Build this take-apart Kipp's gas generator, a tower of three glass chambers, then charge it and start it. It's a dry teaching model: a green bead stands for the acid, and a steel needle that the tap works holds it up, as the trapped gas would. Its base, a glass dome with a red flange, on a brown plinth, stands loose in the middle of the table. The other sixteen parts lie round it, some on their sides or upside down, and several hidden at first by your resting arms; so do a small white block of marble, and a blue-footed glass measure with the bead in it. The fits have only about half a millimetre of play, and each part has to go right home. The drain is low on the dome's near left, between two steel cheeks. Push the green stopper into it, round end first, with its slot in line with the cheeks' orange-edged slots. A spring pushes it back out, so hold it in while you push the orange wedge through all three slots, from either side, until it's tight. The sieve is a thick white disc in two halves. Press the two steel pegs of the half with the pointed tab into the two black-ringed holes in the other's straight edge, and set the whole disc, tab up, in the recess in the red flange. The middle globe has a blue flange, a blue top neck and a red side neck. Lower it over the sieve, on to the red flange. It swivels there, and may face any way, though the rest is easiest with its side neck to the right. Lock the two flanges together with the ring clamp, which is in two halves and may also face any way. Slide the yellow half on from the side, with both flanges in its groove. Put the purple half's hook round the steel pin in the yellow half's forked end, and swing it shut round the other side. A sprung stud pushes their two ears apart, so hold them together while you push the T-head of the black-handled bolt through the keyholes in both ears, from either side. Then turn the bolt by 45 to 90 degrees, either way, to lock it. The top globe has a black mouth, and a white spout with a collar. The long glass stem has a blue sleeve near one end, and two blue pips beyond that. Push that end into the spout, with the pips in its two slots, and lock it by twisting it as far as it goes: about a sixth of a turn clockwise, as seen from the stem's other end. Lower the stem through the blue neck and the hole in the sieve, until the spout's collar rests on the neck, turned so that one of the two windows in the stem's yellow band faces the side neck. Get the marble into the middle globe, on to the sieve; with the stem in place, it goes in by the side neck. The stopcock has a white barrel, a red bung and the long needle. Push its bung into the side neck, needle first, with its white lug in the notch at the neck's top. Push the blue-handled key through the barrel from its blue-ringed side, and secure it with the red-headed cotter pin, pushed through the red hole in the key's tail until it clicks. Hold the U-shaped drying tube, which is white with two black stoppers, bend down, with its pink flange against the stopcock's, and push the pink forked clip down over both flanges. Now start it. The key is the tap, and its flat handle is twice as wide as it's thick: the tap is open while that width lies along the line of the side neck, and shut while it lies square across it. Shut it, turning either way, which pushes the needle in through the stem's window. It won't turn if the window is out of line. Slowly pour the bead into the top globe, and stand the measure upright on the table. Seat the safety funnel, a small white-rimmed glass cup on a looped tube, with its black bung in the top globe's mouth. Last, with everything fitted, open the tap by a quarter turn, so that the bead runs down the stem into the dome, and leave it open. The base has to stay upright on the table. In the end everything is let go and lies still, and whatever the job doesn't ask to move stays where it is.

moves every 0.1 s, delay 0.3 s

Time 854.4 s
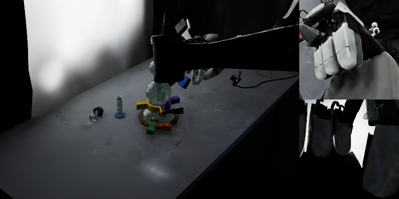C530 R544651554421521442560502420015 L532632547475586544586499552014

L498505498501495497490
L501507498500494499490
L502506499498493502490
L503505499497494503490
